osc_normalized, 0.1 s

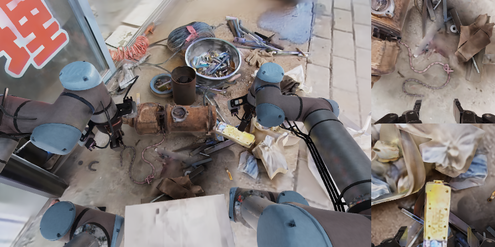R 363 -301 166, 3 4 -100, -84 54 0, 87. L 229 182 306, -1 0 -100, -97 -23 1, 48. Camera -88 -36 924, 52 -1 -85, -4 -100 -2

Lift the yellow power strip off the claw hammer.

[0.000, 0.001, -0.014, 0.000, 0.000, 0.000, -0.99, 0.000, -0.014, -0.005, -0.006, -0.008, -0.002, -0.09]
